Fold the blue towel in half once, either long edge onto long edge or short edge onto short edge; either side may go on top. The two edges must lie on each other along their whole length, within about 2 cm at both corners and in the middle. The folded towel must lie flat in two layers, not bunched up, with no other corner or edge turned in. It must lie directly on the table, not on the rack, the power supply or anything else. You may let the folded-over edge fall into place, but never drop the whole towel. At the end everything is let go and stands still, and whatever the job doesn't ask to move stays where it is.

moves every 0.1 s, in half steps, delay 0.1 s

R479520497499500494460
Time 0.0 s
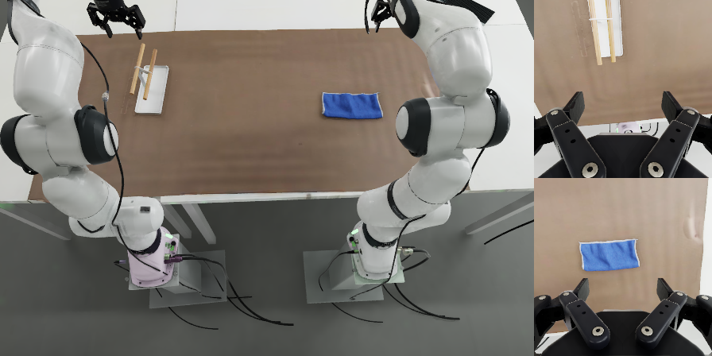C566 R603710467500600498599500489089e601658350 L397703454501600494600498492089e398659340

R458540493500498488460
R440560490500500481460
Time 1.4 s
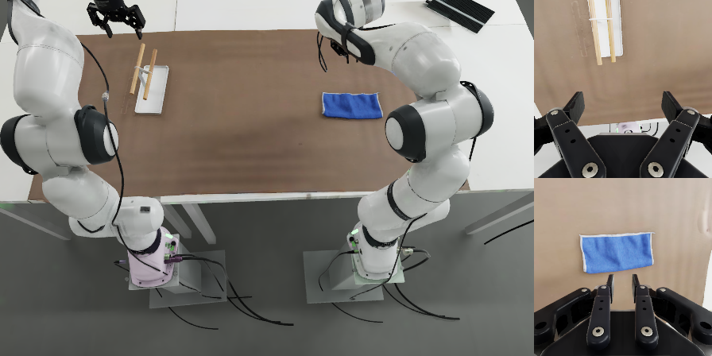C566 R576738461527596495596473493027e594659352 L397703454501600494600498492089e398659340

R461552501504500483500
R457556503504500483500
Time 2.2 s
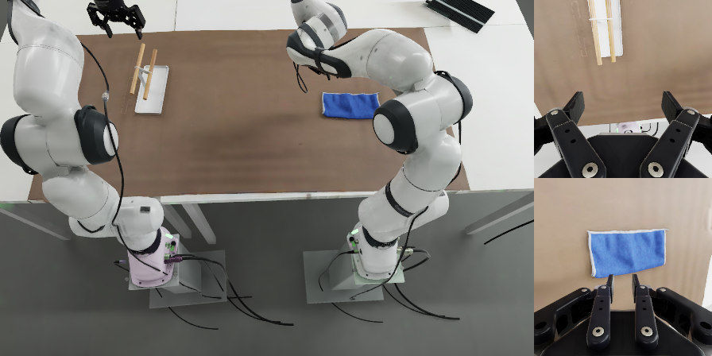C566 R563756459542590494590457494027e588663361 L397703454501600494600498492089e398659340

R465556508505500485500
R465560508504498483500
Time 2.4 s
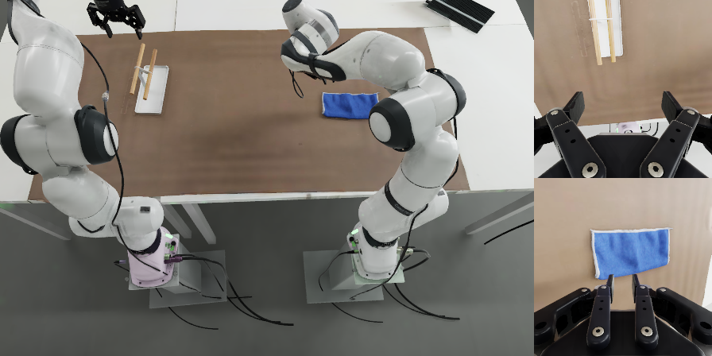C566 R560760458545589494589454495027e587664363 L397703454501600494600498492089e398659340

R465564512504498483500
R464568513504498483500
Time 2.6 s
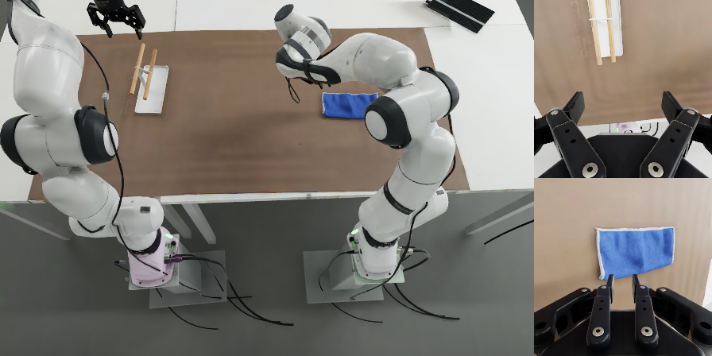C566 R558765457549587495587451495027e585666366 L397703454501600494600498492089e398659340

R468556513503500486500
R473552514503500486500
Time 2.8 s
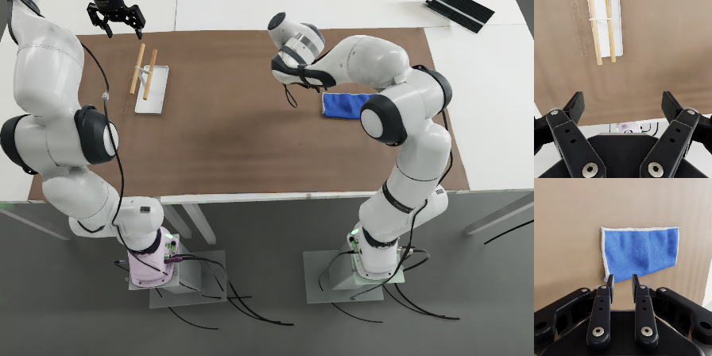C566 R555772457552585495585447496027e582668369 L397703454501600494600498492089e398659340

R482544516504500488500
R488538515504500488500
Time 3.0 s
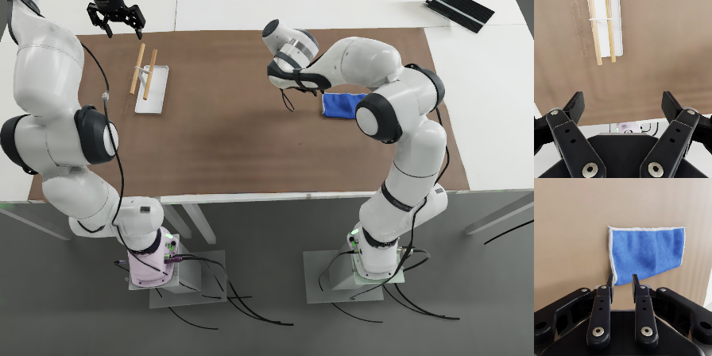C566 R554775457554584495584446496027e581670371 L397703454501600494600498492089e398659340

R491532513503500489500
R491526513504500491500
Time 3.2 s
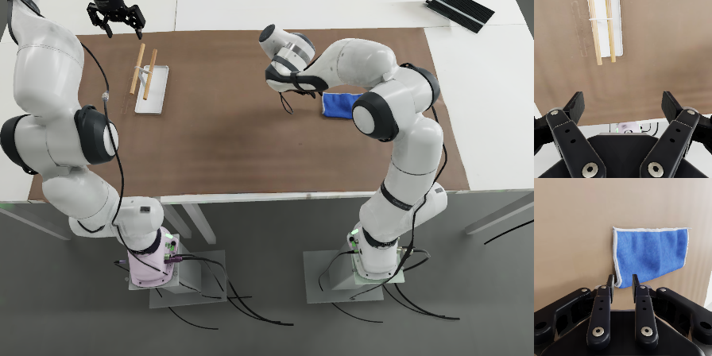C566 R553778457556583495583444497027e580671373 L397703454501600494600498492089e398659340

R494518513504502491500
R494514513504502491500
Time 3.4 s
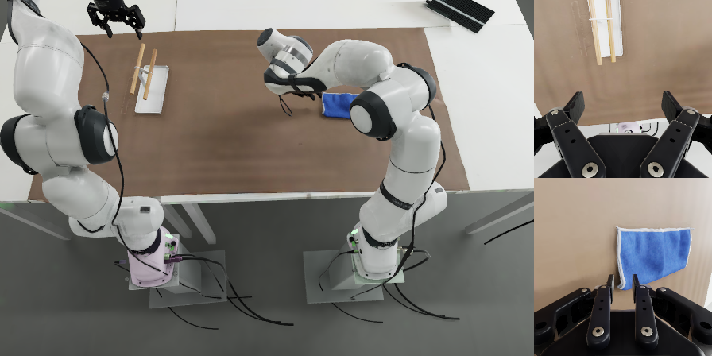C566 R553780457557582495582443497027e579673374 L397703454501600494600498492089e398659340

R496512512504502491500
R494514513505500492500
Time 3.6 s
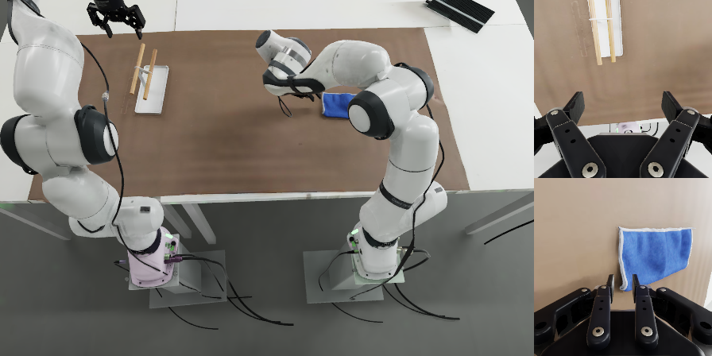C566 R553781457558581495581442497027e578674375 L397703454501600494600498492089e398659340

R496514512505500492500
R496510512503500493500
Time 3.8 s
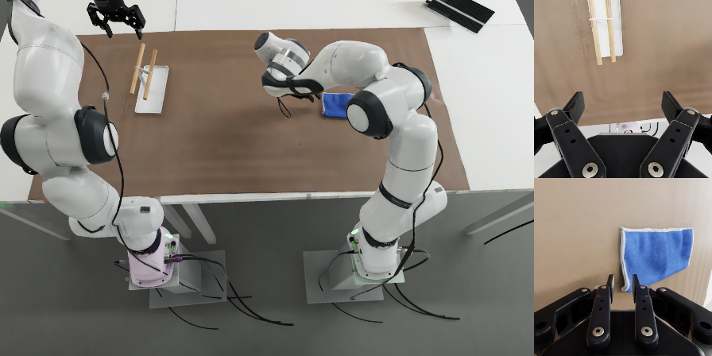C566 R553783457559580495580441497027e577674376 L397703454501600494600498492089e398659340

R499504513504500495500
R499498513
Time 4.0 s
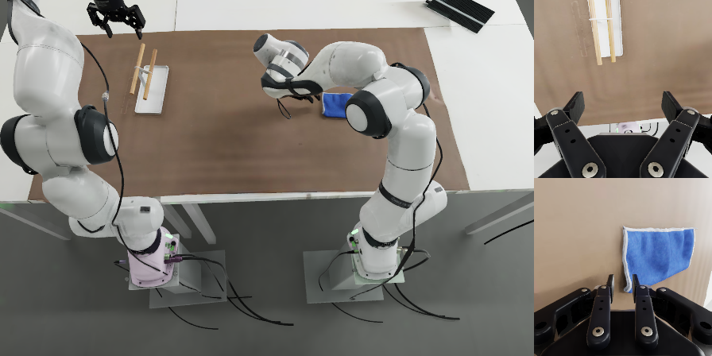C566 R552784457560580495580440497027e577675377 L397703454501600494600498492089e398659340

R499496513
R499494513
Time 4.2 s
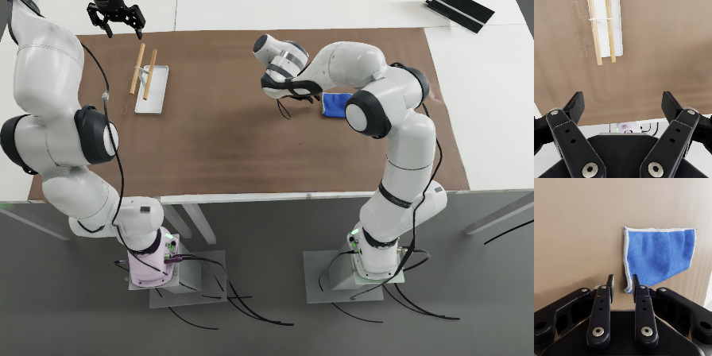C566 R552784457560580495580440497027e577675377 L397703454501600494600498492089e398659340

R499494513
R499496510
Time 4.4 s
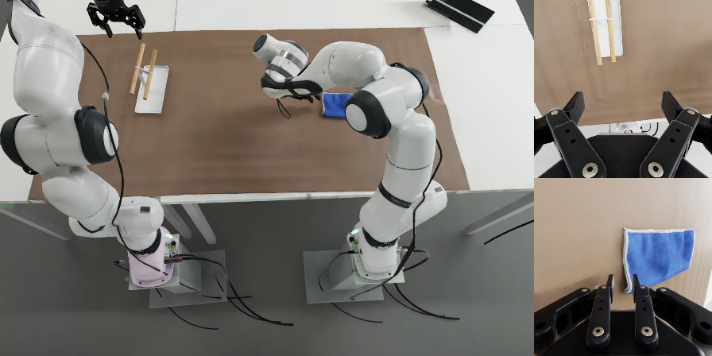C566 R552783458560580496580440496027e577675377 L397703454501600494600498492089e398659340

R499500506
hold
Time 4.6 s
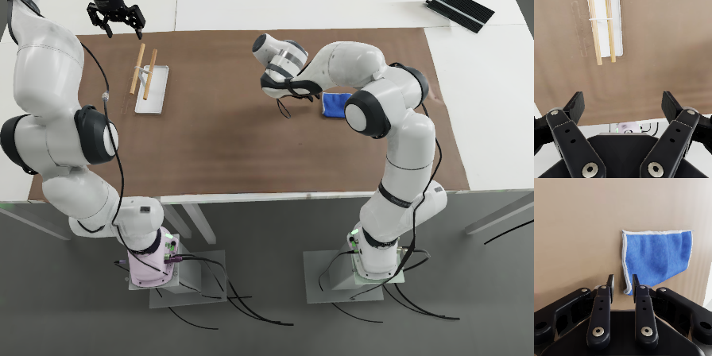C566 R552783459561579497579439496027e577675377 L397703454501600494600498492089e398659340

hold
hold
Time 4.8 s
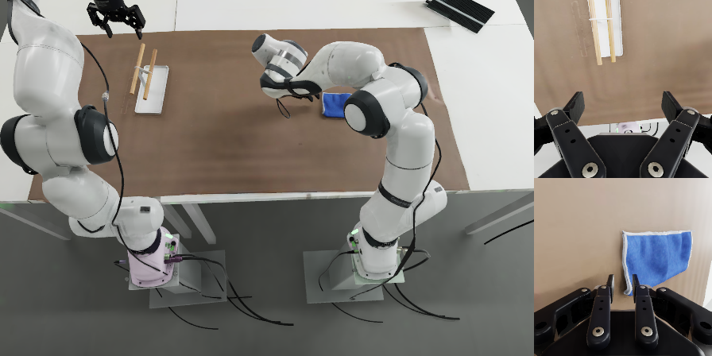C566 R552783459561579497579439496027e576676377 L397703454501600494600498492089e398659340

hold
hold
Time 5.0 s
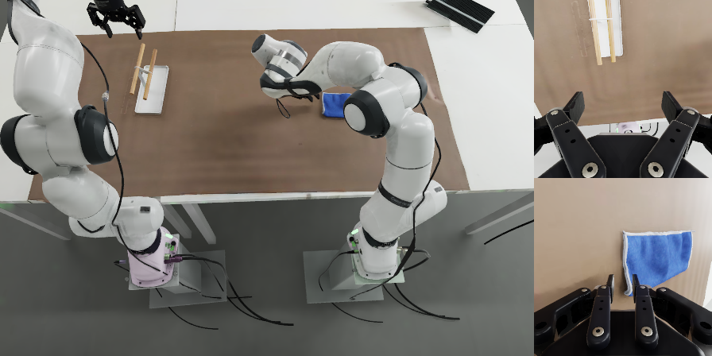C566 R552783459561579497579439496027e576676377 L397703454501600494600498492089e398659340

hold
R523502500
R545506500
R558518499
R559528496
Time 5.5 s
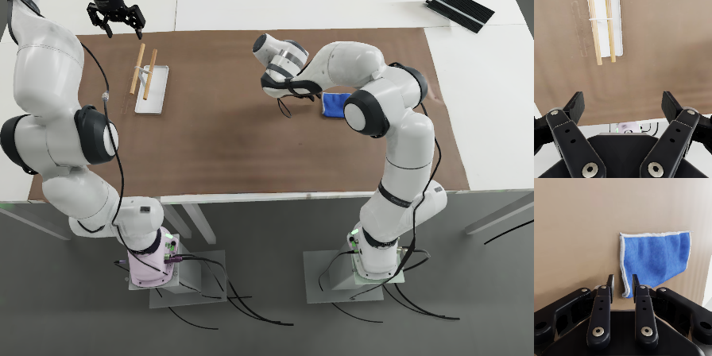C566 R556784460562578496578438495027e577676378 L397703454501600494600498492089e398659340

R549530495
R532530492
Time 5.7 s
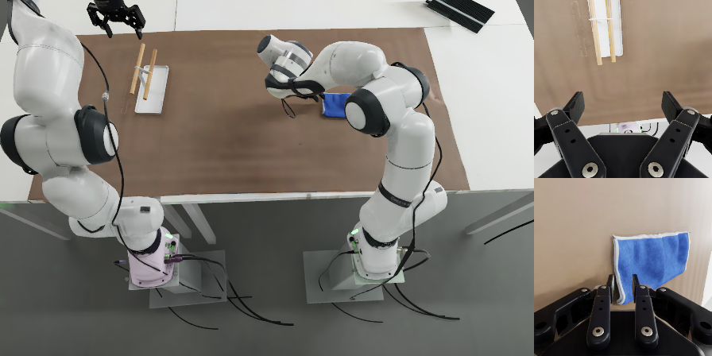C566 R559787460562578495578437494027e578676378 L397703454501600494600498492089e398659340

R521528492
R511526491
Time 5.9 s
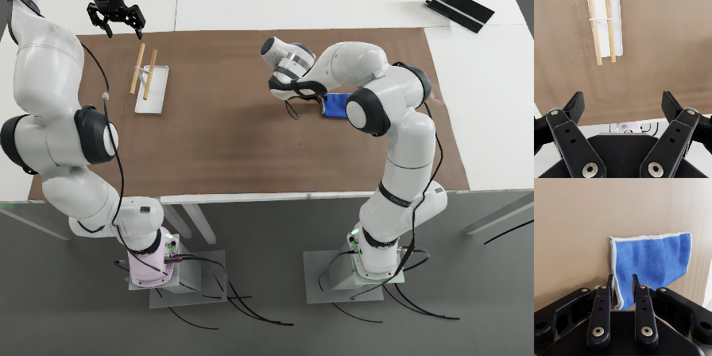C566 R561789460562578495578437495027e578676378 L397703454501600494600498492089e398659340

R507518493
R507520496
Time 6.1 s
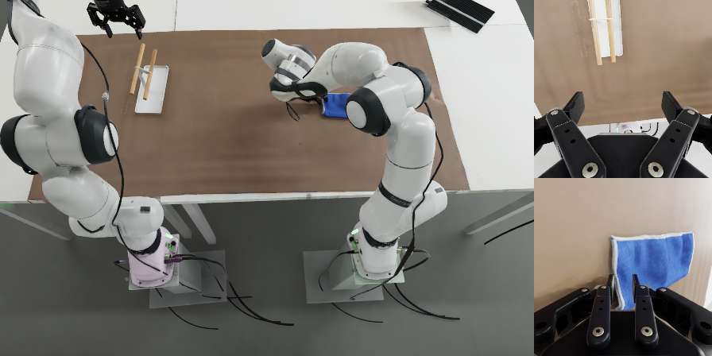C566 R561790459562578496578438495027e578676378 L397703454501600494600498492089e398659340

R508522497
R508526497
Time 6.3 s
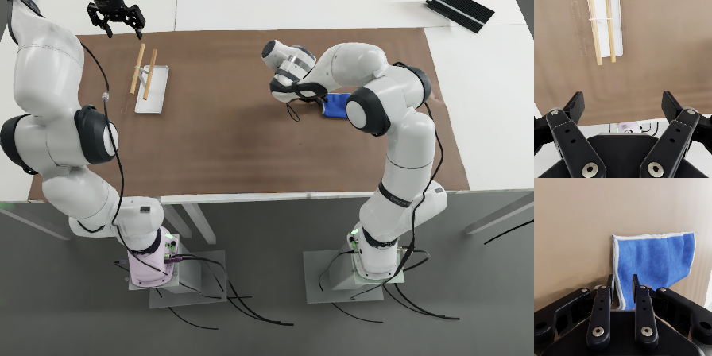C566 R561790459562578496578438496027e578676379 L397703454501600494600498492089e398659340

R508530497
R506526499
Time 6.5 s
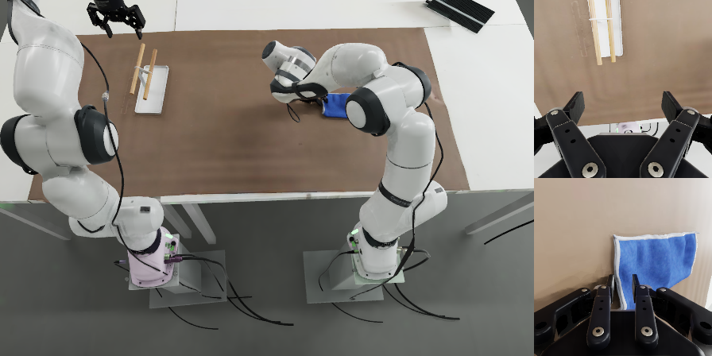C566 R562791459562578496578438496027e578676379 L397703454501600494600498492089e398659340

R505524497
R505524497
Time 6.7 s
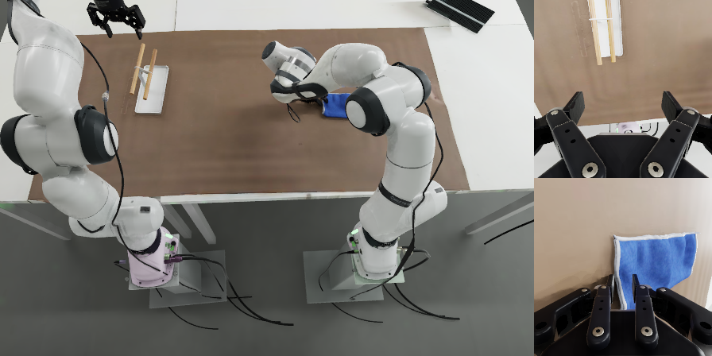C566 R562791460562578496578438496027e578676379 L397703454501600494600498492089e398659340

R505524497
R505524497
R505524497
R505524497
R505524497
R505524497
R505524497
R505524497
R505524497
R504524495
R504524495
R502506496
R501486497
R506488499
R512490497
R517490497
R517492494
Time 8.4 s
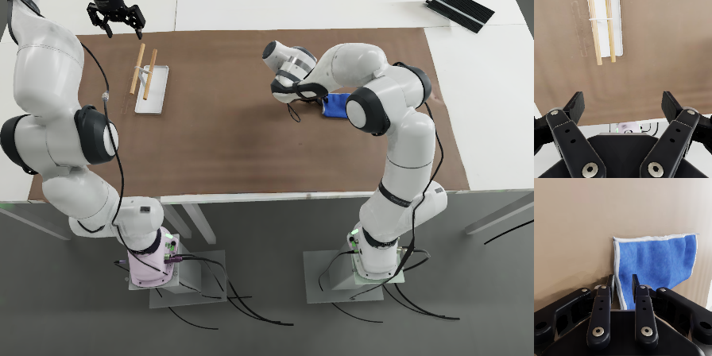C566 R562791460562578496578438495027e579676379 L397703454501600494600498492089e398659340

R519492493
R515492490
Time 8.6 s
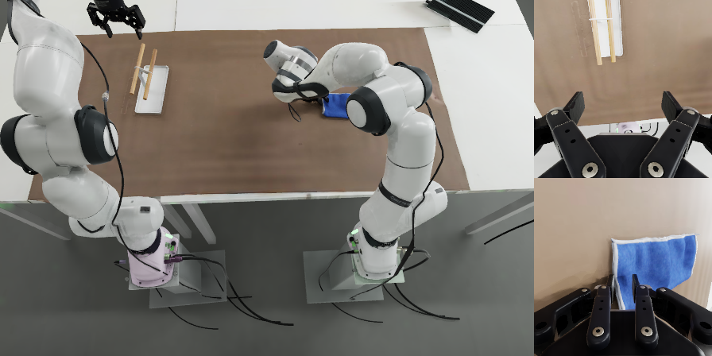C566 R563791460562579496578438495027e579676379 L397703454501600494600498492089e398659340

R514492489
R513492490
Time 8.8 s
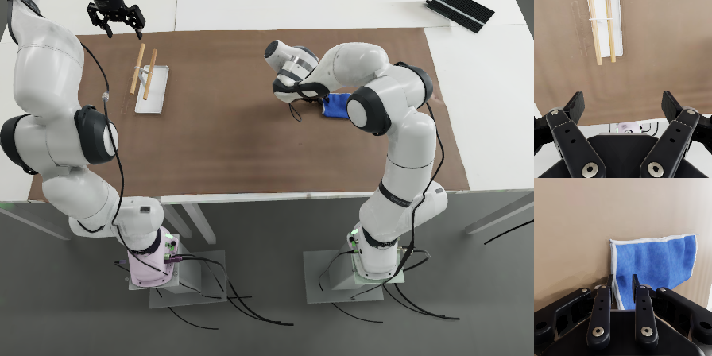C566 R563791460562579496579438495027e579676379 L397703454501600494600498492089e398659340

R511492488
R511492488
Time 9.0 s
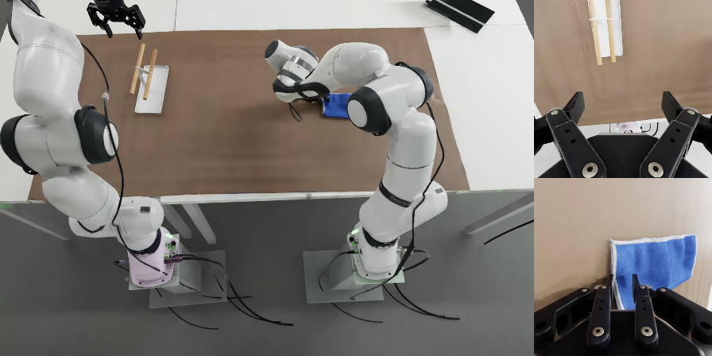C566 R563791460561579497579438495027e579676379 L397703454501600494600498492089e398659340

R511492488
R510492489
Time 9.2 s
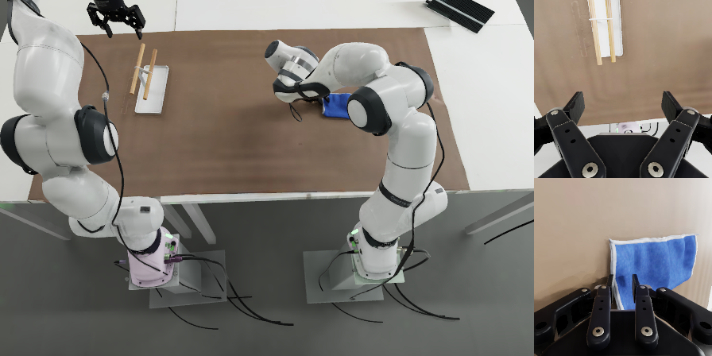C566 R564791460561579497579439495027e580675378 L397703454501600494600498492089e398659340

R507492493
R502492496
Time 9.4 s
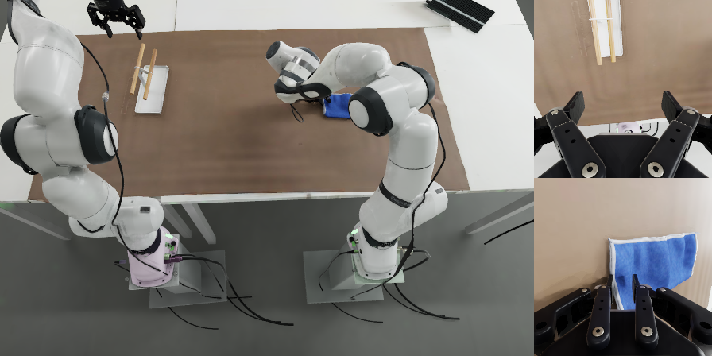C566 R565791459561579497579439495027e580674377 L397703454501600494600498492089e398659340

R497492499
R495492503
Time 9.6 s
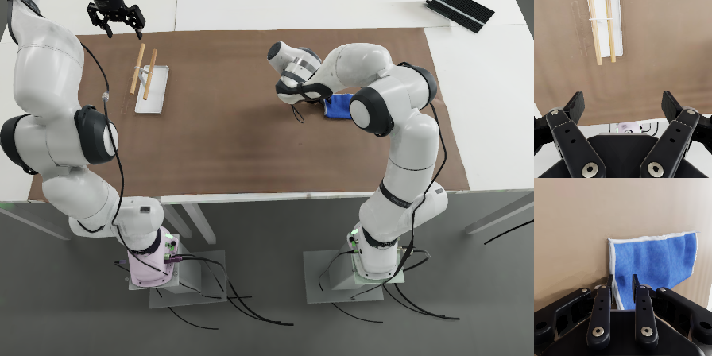C566 R565791459561579497579439495027e580674377 L397703454501600494600498492089e398659340

R493494504
R495496503
